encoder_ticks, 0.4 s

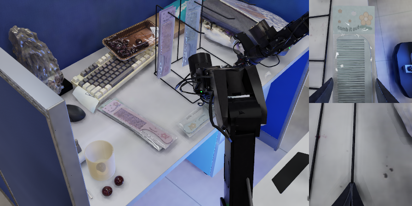R joints 4 103 49 5 -4 13, 420 -257 12, 61 10 -78, -5 -98 -17, 4. L joints -36 107 71 -22 24 55, 316 -15 64, 10 -63 -77, -98 5 -17, 61. Camera -135 694 843, 52 -49 -70, -69 -73 0
2090,3216,2601,2109,2005,2192,4,1638,3270,2853,1792,2320,2669,61

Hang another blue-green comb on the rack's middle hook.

2090,3216,2601,2109,2005,2192,0,1586,3131,2667,2082,2207,2473,47
